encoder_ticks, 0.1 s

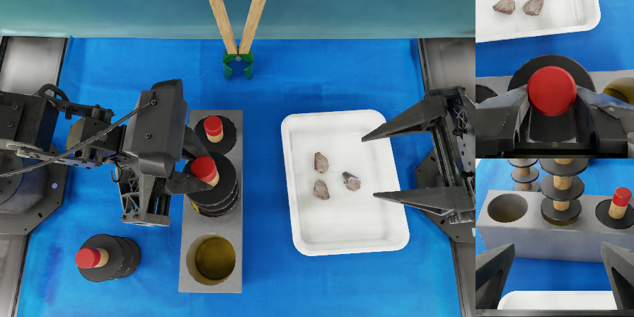R joints 5 -52 53 3 21 -3, -25 -173 292, -7 92 -37, 100 8 0, 67. L joints -4 -16 25 1 35 -2, -30 44 257, -5 -72 -70, -100 6 1, 28. Camera -136 -2 676, 29 1 -96, 2 -100 -1
2100,1461,2647,2083,2284,2018,67,2002,1867,2334,2058,2445,2024,28

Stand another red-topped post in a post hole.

2100,1461,2647,2083,2284,2018,67,2002,1869,2346,2060,2444,2023,0
